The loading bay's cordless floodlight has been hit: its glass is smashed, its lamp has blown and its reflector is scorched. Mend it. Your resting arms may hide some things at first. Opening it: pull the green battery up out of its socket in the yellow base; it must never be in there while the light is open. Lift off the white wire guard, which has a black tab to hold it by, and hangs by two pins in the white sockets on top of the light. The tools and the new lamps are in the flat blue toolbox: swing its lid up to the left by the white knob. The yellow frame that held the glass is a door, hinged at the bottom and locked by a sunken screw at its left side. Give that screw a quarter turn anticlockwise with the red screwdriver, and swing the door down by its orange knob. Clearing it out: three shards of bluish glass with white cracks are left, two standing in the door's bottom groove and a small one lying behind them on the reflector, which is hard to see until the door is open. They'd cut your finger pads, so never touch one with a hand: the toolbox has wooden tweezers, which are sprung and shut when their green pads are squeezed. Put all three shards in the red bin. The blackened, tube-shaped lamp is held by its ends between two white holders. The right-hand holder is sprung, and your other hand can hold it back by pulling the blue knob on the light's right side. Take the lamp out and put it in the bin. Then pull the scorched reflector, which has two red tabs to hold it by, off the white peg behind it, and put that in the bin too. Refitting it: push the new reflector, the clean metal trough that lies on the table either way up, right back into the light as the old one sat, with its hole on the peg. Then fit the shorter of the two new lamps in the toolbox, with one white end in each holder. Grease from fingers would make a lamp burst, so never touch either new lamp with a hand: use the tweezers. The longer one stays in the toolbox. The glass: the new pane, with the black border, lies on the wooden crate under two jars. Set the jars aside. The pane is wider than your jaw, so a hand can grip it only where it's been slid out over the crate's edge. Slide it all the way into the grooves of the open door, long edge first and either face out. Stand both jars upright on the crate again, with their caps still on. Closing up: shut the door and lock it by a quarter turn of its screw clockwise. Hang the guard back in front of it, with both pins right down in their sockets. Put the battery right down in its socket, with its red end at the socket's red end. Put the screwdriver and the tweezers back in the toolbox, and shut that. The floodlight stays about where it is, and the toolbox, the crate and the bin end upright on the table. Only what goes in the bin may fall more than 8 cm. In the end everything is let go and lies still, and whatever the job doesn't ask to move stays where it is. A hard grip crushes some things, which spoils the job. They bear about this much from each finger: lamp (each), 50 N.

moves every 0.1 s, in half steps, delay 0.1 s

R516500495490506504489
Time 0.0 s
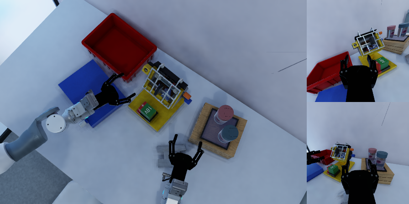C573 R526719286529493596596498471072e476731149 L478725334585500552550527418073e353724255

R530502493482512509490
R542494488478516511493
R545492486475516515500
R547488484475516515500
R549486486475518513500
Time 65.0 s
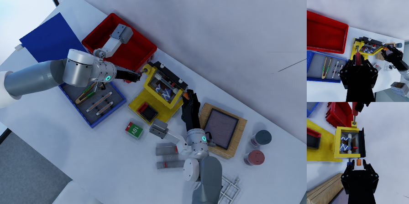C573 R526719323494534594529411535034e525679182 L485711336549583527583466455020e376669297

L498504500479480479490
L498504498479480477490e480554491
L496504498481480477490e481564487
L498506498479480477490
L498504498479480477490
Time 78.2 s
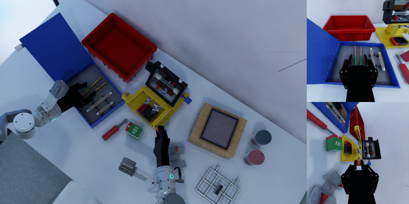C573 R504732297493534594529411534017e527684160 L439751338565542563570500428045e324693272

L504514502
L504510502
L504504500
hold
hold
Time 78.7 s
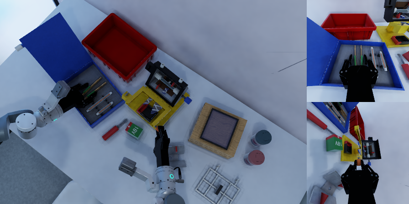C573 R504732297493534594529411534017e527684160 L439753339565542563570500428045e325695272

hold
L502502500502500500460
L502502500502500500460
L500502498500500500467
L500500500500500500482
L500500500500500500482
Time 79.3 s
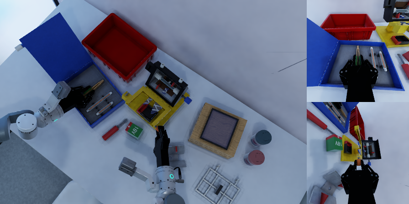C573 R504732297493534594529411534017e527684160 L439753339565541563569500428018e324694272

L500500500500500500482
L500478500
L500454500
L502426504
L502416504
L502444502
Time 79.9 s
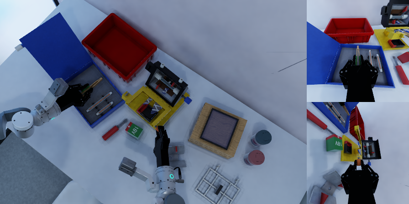C573 R504732297493534594529411534017e527684160 L439742338565542563570500428018e323691273

L500476502
hold
hold
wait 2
R502502500500500500520 L500500500500500500514
R502502500500500500520 L500500500500500500508
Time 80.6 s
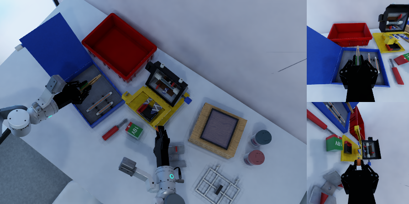C573 R504732297493534594529411535018e527684160 L439739339565541563569500428019e322689273

R500500500500500500517 L500500500500500500506
R496496502
R496496502
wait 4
R501488472
R504480444500502502500
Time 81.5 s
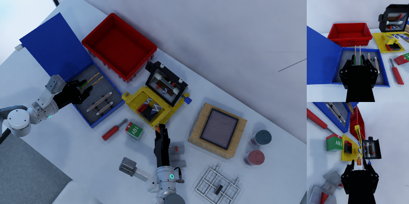C573 R503732295493534594529411535035e527683158 L439739339565541563569500428028e322689273

R510484450
R509490466499510514500
R509490470497518528500
R511492478495520532500
R513494487495522532500
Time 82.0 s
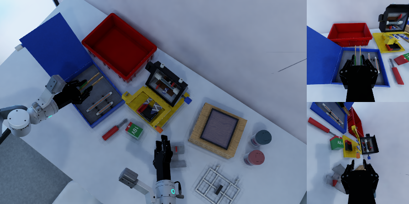C573 R506728286497535593547418532035e527680150 L439739339565541563569500428028e322689273

R516492495497522530500
R518494497499520530500
R522494501499522532500
R524496503499522532500
R522494507499520530500 L522480489498500502500
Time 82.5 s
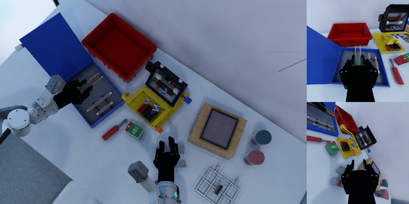C573 R510726286505537593575437521035e527682148 L439739339565541563569500428028e322689273

R524496509499520528500 L541462478496500504500
R518498507501514518500 L543458480
R516500507501512516500 L541458482500502500500
R518500507501514520500 L545456476496500502500
R520496509501516520500 L557444472496500500500
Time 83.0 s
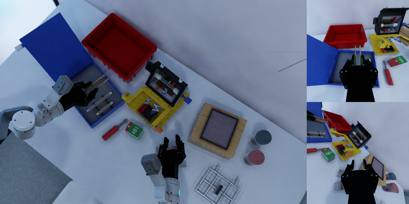C573 R515725288510538592588454510035e526684149 L448732333563547562570501428028e328693276

R520498509501516520500 L559444474498500500500
R520498509501514520500 L561446473496500502500
R522500509501514520500 L561446471496502502500
R522498509501516520500e492522506 L565446471496502502500
R522498509501516520500e492524508 L565454473494500504500e589534512
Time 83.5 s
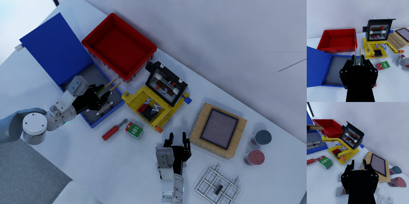C573 R520724291515540591596471497035e525687151 L461721326560552560570501429028e343699280

R520500509503516522500 L567456473494500504500e594532510
R520500509503516522500 L571474471492500504500
R520498509503516522500 L575490471492500504500
R520496509503516520500 L573500469492500506500
R512500506500510510500 L545498480494502504500
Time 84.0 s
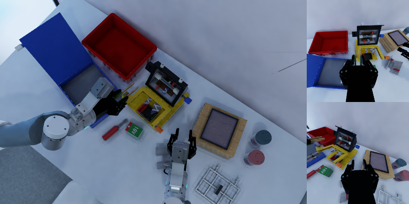C573 R525723293519541589598491483035e524691153 L477717320556560557571501430028e363705282

R510502504500508510500 L535508485496502502500
R512502502501510514500 L532520489496498504500
R512498504502510512500 L533524483496500504500
R510500504502508510500 L527516487496500502500
R508502502500506508500 L522514491
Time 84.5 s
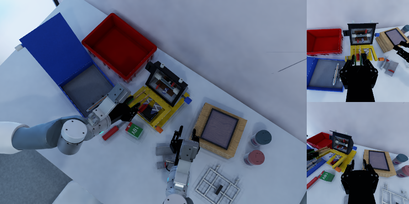C573 R527722294522541588597501476035e524692155 L485721316555563555571500429028e373706281

R506502500 L514506495
R504502500500504502500 L510508496500500502500
R506502500500504504500 L510508498
R504502500500504506500 L512510496498500502500
R506500502502504506500 L512508496e518508489
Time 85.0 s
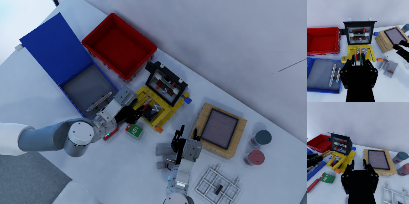C573 R528722294523542588596505473035e523693155 L487723315554564554571500430028e376707280

R506500502502504504500 L512508494e518510489
R506502500500504504500 L510510494498500502500
L506508498
L502504500
hold
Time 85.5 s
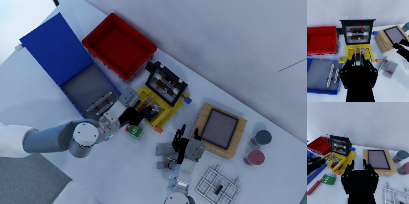C573 R528722295523542588596507471035e523694156 L489724314553565554571500430028e379708279

hold
hold
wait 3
L520506505500494500500
L536512511500490498500
L540512506498492498500
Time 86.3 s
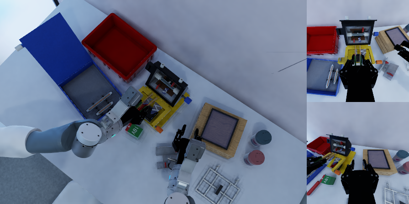C573 R529722295524542588595507471035e523694156 L492726315551565556574500432028e382707278

L528510509
L522506511
L517504513
L512504512500498500500e518502491
L508502508e514506489
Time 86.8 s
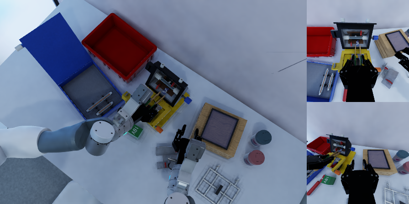C573 R529722295524542588595507471035e523694156 L498727318550565557575500434028e388706278

L508504504
L508506508
L508504512
L508502510
L504500504
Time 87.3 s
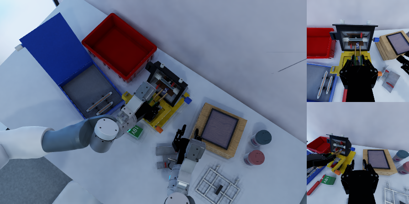C573 R529722295524542588595507471035e523694156 L500729320550566556575499434028e390706277

hold
hold
hold
L500500500500500500472
L500500500500500500472
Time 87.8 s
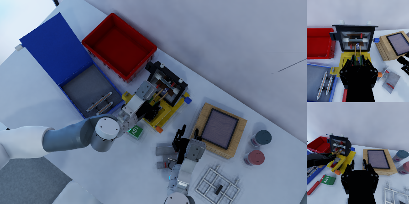C573 R529722295524542588595507471035e523694156 L500729320550566556575499434024e390706277

L500500500500500500477
L500500500500500500477
L492488488500500500477
L481476477
L479478475
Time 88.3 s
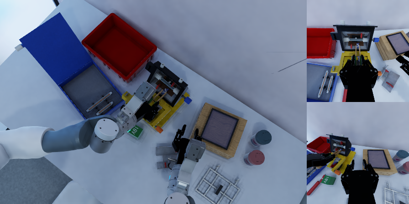C573 R529722295524542588595507471035e523694156 L498726318550566557575500434024e389707276

L481486481
L483492485
L485492487e495516484
L488494488e497516484
L491496486
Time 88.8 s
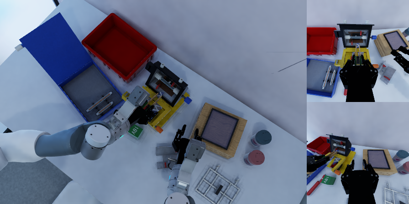C573 R529722295524542588595507471035e523694156 L494723314550565557575500434024e388709275

L492494488
L492494490
L492496492
L494498496
hold
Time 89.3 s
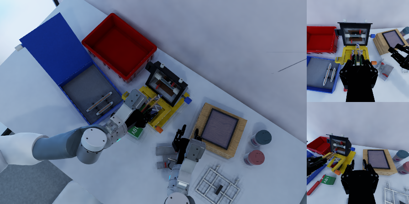C573 R529722295524542588595507471035e523694156 L493722312550565556575499434024e387711273

hold
hold
L491486514494494492490
L481470529487488485490
L474458541481482479490
L472458545479482477490
